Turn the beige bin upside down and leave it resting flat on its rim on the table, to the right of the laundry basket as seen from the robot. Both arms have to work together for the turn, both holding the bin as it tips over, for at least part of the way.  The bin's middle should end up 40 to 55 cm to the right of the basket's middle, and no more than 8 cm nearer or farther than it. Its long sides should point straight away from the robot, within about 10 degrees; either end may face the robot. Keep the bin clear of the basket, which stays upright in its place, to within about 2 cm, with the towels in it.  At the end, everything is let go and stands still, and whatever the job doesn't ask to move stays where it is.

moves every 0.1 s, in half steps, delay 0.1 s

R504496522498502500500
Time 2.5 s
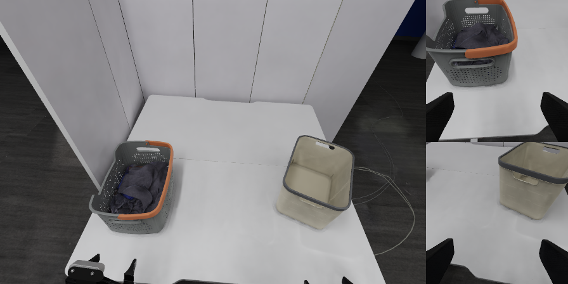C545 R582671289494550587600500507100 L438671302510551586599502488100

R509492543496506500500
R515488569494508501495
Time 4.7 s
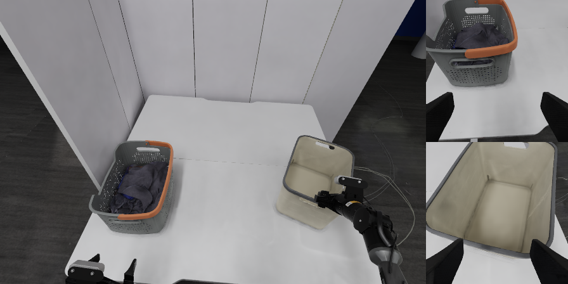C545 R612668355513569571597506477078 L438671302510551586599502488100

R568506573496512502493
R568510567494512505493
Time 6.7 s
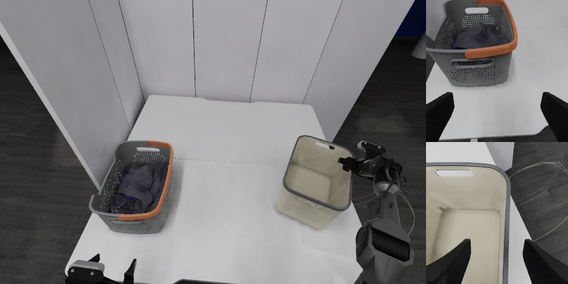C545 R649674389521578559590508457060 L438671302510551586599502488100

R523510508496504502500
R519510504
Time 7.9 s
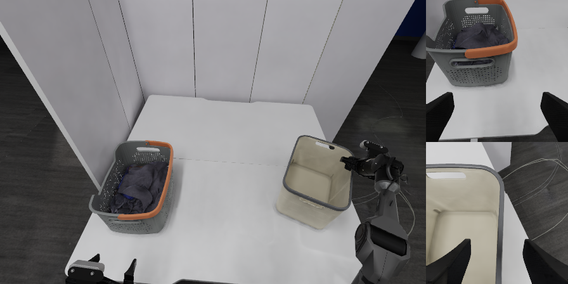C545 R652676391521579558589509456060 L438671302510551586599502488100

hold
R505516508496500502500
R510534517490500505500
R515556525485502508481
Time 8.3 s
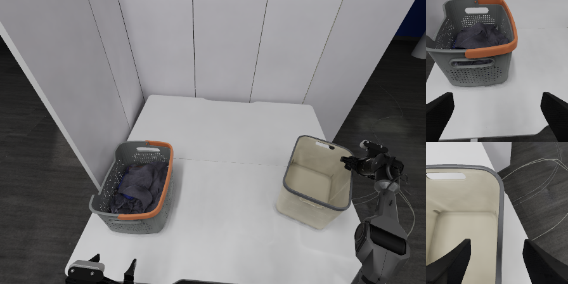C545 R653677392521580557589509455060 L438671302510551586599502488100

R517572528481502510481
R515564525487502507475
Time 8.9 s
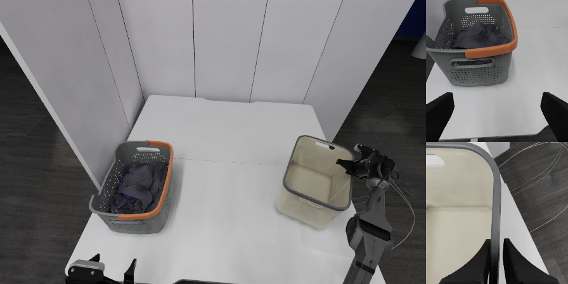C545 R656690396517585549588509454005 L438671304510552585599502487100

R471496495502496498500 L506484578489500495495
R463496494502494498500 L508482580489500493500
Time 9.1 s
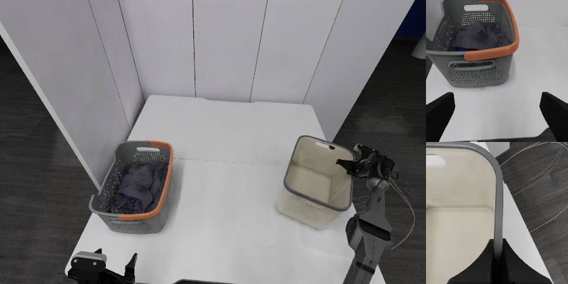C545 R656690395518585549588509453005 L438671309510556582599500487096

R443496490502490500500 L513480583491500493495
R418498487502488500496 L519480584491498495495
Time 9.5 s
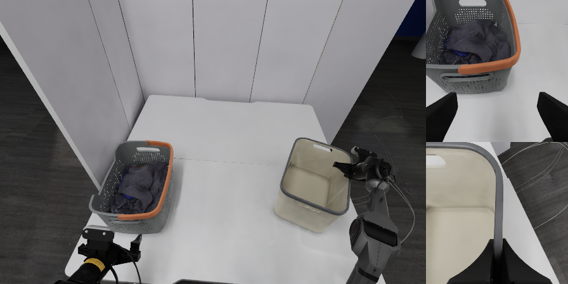C545 R648690392517585550589508455005 L440669322512562578599497488092

R398496489502484500496 L533484583489500495495
R406496488502486500496 L534486577491500495500
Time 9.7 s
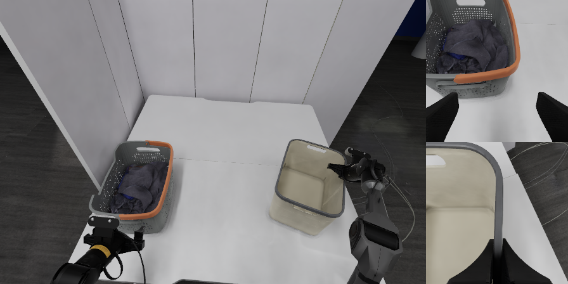C545 R641690391515585550591508459005 L443668328512565575599495489088

R404496486502486500496 L538488576492500497495
R404496484502486502496 L546490576489500495495
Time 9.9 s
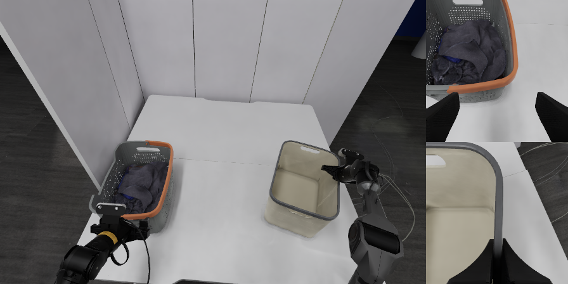C545 R635690389514585551592508462005 L445667333513567573599494488085

R408496484502486502496 L544492572490498497500
R406496484502486500496 L550494569490498497500
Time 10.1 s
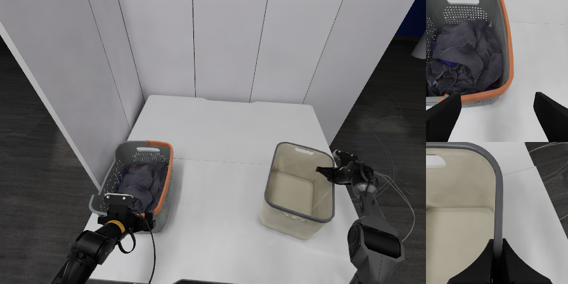C545 R628690388512585551593508465005 L449667339513570570599493489083

R404496482502486500496 L556498568490500497500
R408496482502488502496 L555498563490500497500
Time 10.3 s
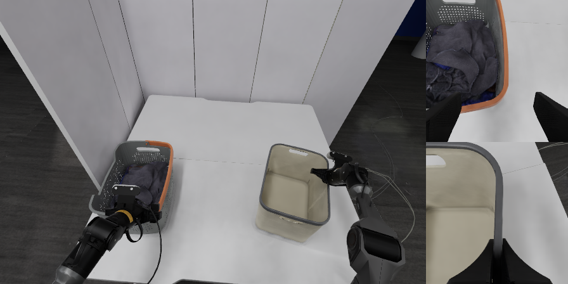C545 R622690386511585552594508467005 L453667345513572568599492490083

R408498482502486500496 L561502560488500497492
R405496480502486500496 L566504557488500499492
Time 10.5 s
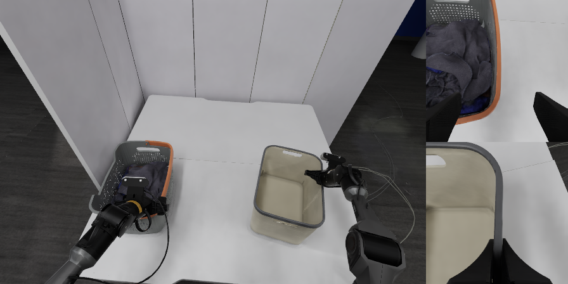C545 R616690385509585552595508470005 L458668350513575565599491490079

R410498482502488500496 L562506550488500499500
R407498480502486500496 L565508545486498501495
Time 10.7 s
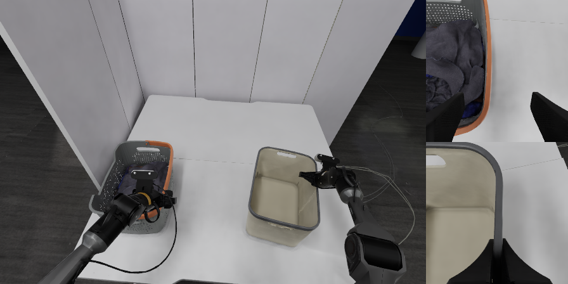C545 R609690383508585552596508473005 L463668355513577562599491490076

R405498480502486502496 L569510543486498501495
R411500479502486502496 L567510539486498501500
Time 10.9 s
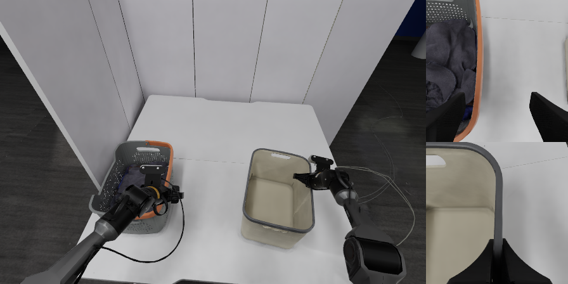C545 R603690381506585553597508475005 L468669358513580559599491491072

R407500480502486500496 L570514537486500501500
R405502478500488500496 L574516534486500501500
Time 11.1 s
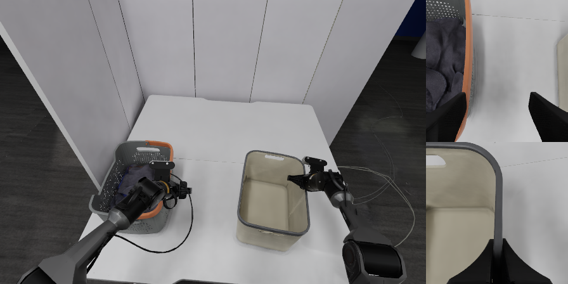C545 R596690380505585553597508479005 L474670362512582556599491491072

R411502477500488500496 L571516529488500501500
R409504478500486500496 L575516524486500501493
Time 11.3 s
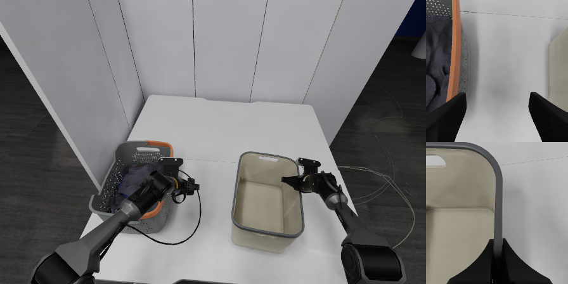C545 R590690379504585553598508481005 L480671365512584553599491491072

R409504476502486500496 L577516522486498503493
R411506475500486500496 L574516518488498503500
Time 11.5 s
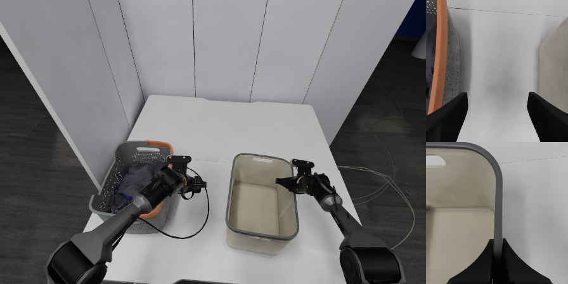C545 R584690377502584553598508483005 L486672367512586550599491492065

R436504481500490500496 L547514509492498503500
R446504484500490500496 L539512506492500503500
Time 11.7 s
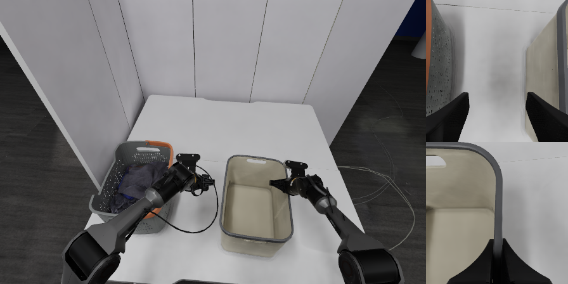C545 R578690376501584554599508486005 L492673368511587548599492492065

R452506483500492500496 L537510506492500503500
R450506481500492500496 L539510506494500503500
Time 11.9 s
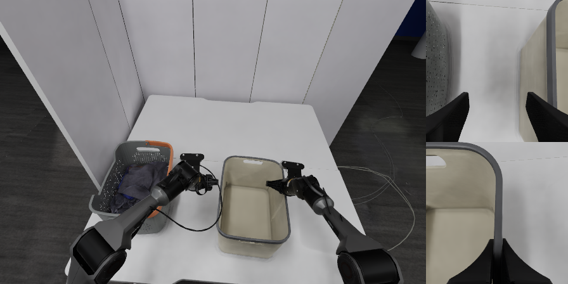C545 R576690375501584554599508486005 L494674369510588547599492492065

R450506483500490500496 L536510502
R456506485500490500496 L530510501494500501500
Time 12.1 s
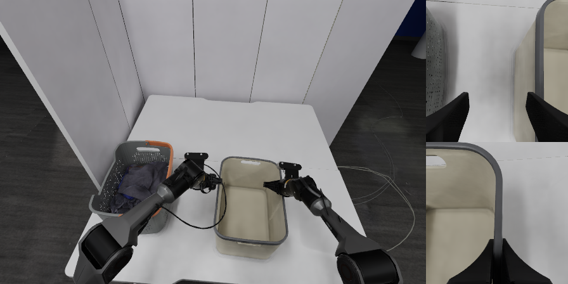C545 R573690375500584554599508487005 L497675369510588546599493492065

R466506487500492500496 L520506500
R470508487498494500496 L516506500496500500495
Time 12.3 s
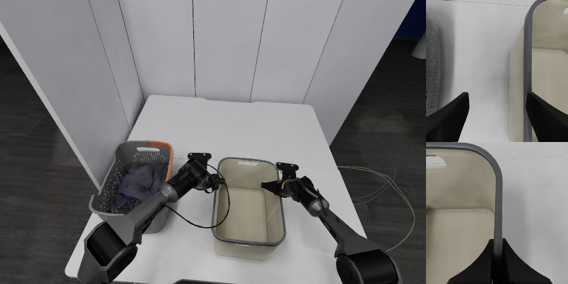C545 R571690374500584554599508489005 L498675370510589545599493492065

R470508487498494500496 L518506498496500500495
R468508487498492500496 L522506498
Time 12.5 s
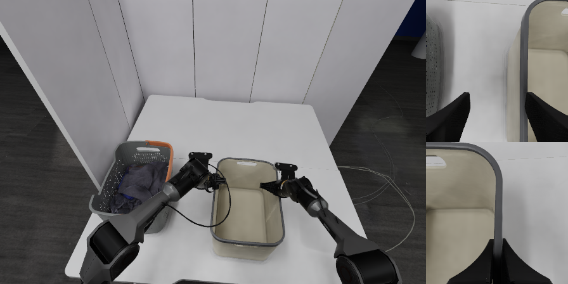C545 R570690374499584554599508489005 L499675370509589544599493492061

R466508487498492500496 L524506497
R468508487498494500496 L524506497
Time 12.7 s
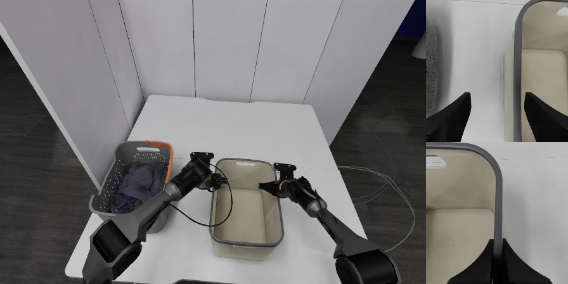C545 R569690374499584554599508490005 L501676370509589544599493492061

R475508489 L516506496
R481508488 L510504497
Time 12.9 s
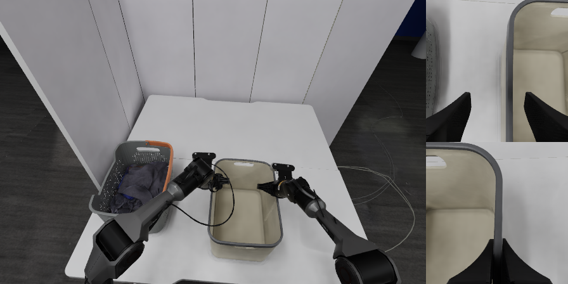C545 R567690374498584554599508491005 L502676370510589544599493492061

R485508490 L506502497
R485508490 L506502497
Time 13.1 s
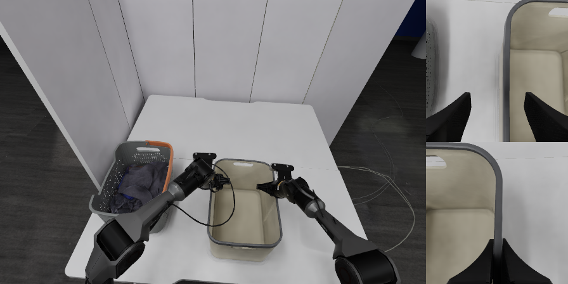C545 R567690374498584554599508491005 L502676370509589544599493492061

R485508490 L506502497
R485508490 L506502497
R487508491 L504502498
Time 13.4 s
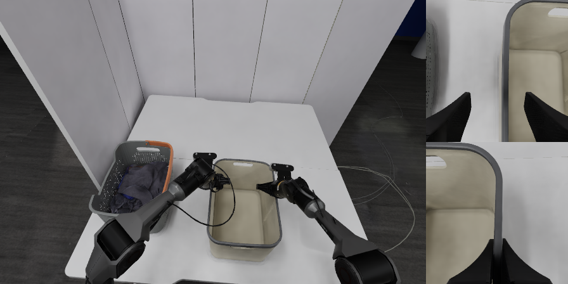C545 R567690373498584554599508491005 L503676370509590543599493493061

R491506493
R495506494
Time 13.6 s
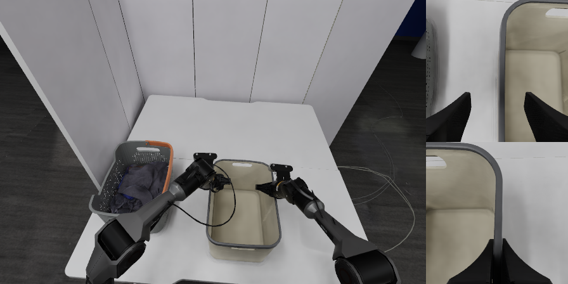C545 R566690373498584554599508492005 L503676370509590543599493493061

R498506496
R498506496
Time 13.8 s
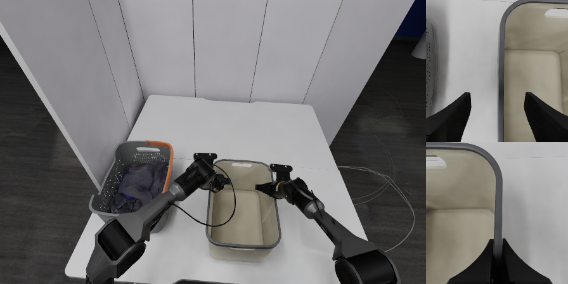C545 R566690373498584554599508492005 L503676370509590543599493493061

R500506496
R500506496
R500506498
R500504498
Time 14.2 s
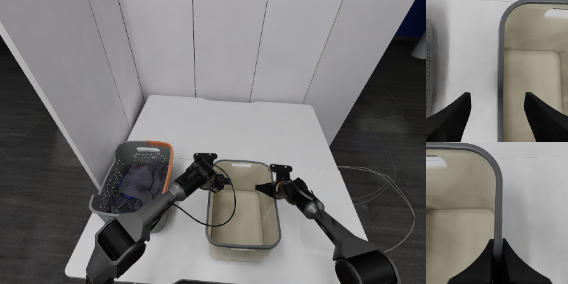C545 R566690373498584554599508492005 L503676370509590543599493493061

R500504498
R500504498500498498506 L505516512492500501500
R500504498 L508532521488500501500
L512552535482500502495
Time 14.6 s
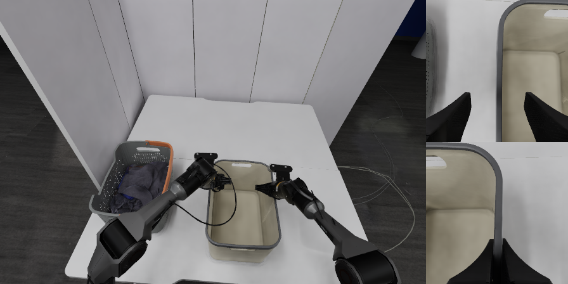C545 R565690373498584555599508492005 L505678371509591541599493493061

R500504498 L511566545480500502495
L506558542486502501491
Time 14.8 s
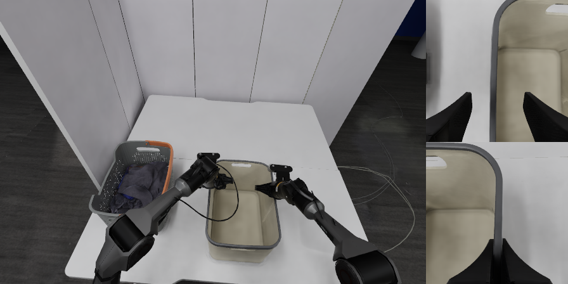C545 R565690373497584555599508492005 L506683374509593536600493494057

L503546532492502501491
L500524518498502500491
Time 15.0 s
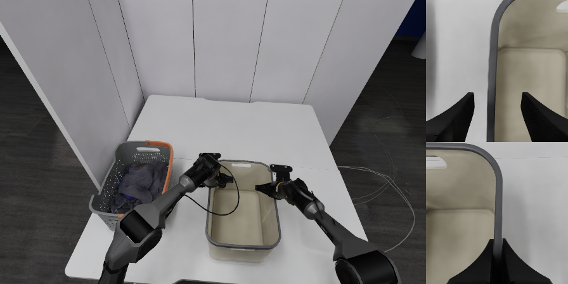C545 R565690373497584555599508492005 L506689377508594533600494494050

L499506512500500500491
L499498508502500500491
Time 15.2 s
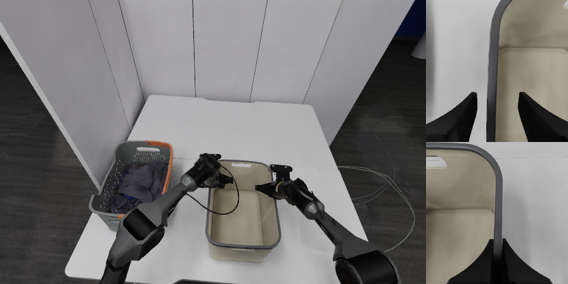C545 R565690373497584555599508492005 L507690377508594532600494493043

R500504498 L499496508502500500491
L496498504500500500491
